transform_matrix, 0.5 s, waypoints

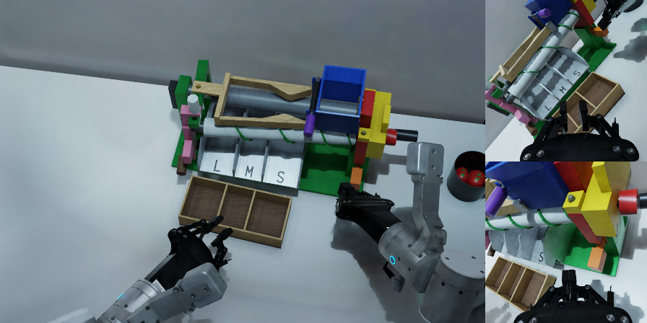R 603 -93 97, 72 50 -48, 32 -85 -41, 0. L 505 82 110, 85 -49 -19, -51 -67 -54, 15. Camera 103 -15 1043, 48 8 -87, 15 -99 0
right matrix: 0.618 0.323 0.716 0.603 -0.136 -0.854 0.502 -0.093 0.774 -0.408 -0.484 0.097; gripper: 0.000
left matrix: -0.137 -0.506 0.852 0.505 -0.556 -0.673 -0.489 0.082 0.820 -0.540 -0.189 0.110; gripper: 0.015

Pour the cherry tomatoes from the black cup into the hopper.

right matrix: 0.489 0.350 0.799 0.593 0.115 -0.934 0.339 -0.100 0.865 -0.074 -0.497 0.066
left matrix: 0.202 -0.434 0.878 0.519 -0.445 -0.839 -0.313 0.087 0.872 -0.328 -0.362 0.095
